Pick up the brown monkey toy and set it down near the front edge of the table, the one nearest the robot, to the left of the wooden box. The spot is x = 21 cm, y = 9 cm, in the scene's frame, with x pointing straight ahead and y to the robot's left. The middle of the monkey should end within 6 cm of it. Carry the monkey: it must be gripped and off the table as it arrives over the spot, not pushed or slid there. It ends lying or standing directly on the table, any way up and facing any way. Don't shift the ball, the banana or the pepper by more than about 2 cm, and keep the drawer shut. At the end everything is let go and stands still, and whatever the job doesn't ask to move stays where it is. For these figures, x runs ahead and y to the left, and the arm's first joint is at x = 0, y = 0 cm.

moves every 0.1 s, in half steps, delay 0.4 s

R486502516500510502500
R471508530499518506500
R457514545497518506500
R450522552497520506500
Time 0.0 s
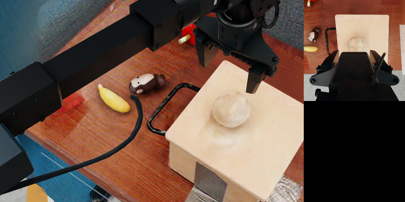C555 R519604335511599512422501562056

R459522543497512504500
R461528541495512505500
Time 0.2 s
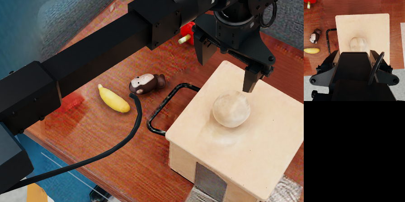C555 R518604337510599511425500567056

R459536545497520506500
R457538547497518506500
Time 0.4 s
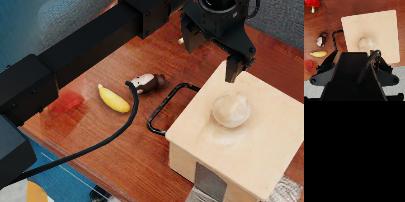C555 R514605342509599510432498573056

R459544545497516504500
R459552545495518505500
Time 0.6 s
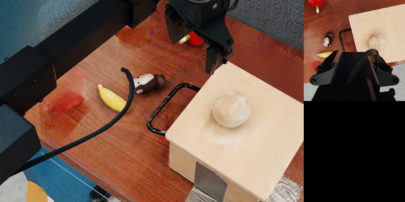C555 R509607346507599509437498578056

R462550539495518505500
R466558534495518505500
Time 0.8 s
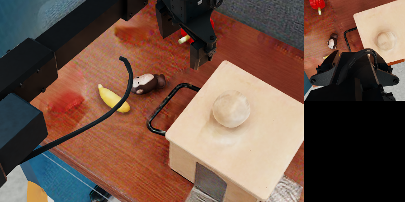C555 R506609350506600507444497583056

R468564532495520505500
R469564528495518505500
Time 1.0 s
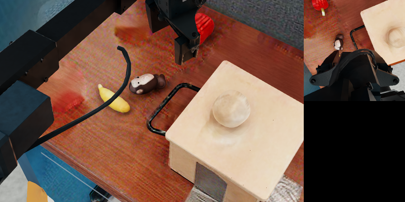C555 R502613355505600507451497587056

R474564521495516505500
R481560512495516505500
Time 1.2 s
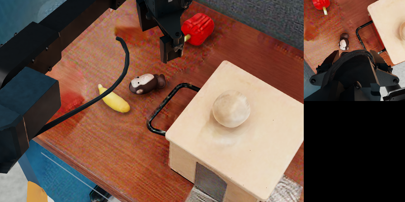C555 R499617359504600505458497591056

R487552508495514505500
R489544505495510505500
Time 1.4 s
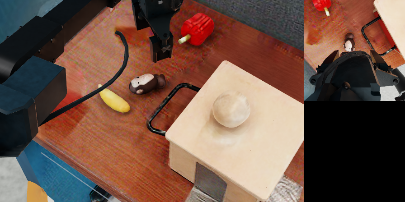C555 R496622363504600505466496594056

R492530501496506502500
R494526499496506502500
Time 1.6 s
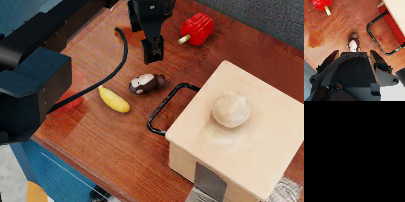C555 R494627366503600504473497596056

R496526497496506502500
R498528496496506502500
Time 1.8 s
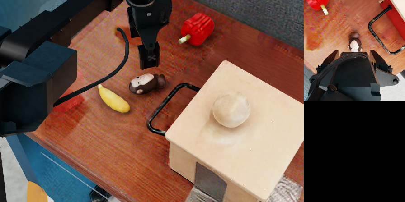C555 R493631367502600503477498597056

R496526497496506502500
R496524497498506502500
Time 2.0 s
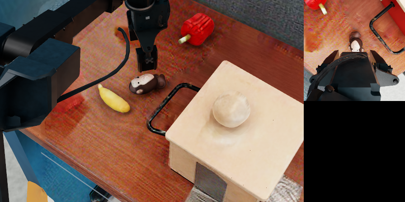C555 R493633367502600502480498598056

R496524497498506502500
R496524497496506502500
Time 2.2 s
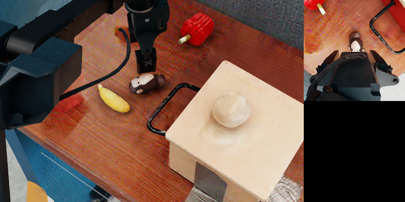C555 R493635367502600502482499598056

R497518494
R497512494
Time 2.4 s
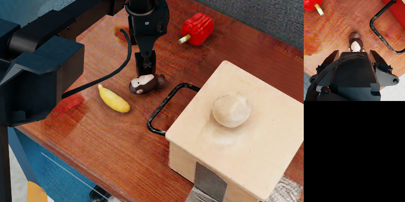C555 R493636368502600501484499599056

R500508496
R498508496
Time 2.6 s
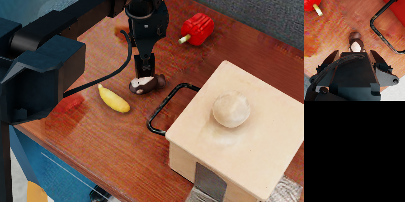C555 R493638368501600501486499599056

R498508496
R498506496
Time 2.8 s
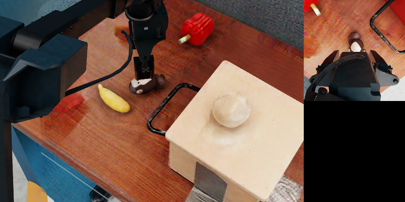C555 R492639368501600500487500599056

R500504498
hold
hold
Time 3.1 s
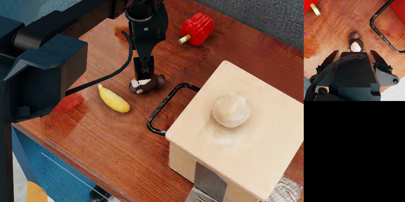C555 R492639367501600500487500599056

hold
R496516500
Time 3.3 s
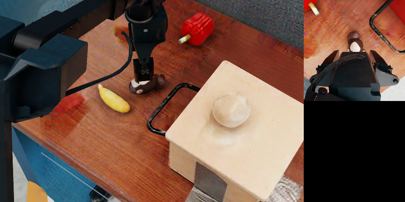C555 R492640367501600500487500599056

R492532501
R490544501
R492548501
R496544498
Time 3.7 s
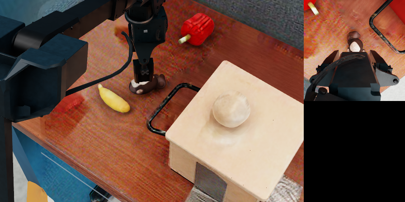C555 R492640367501600500487500599056

R498540498
R498528500
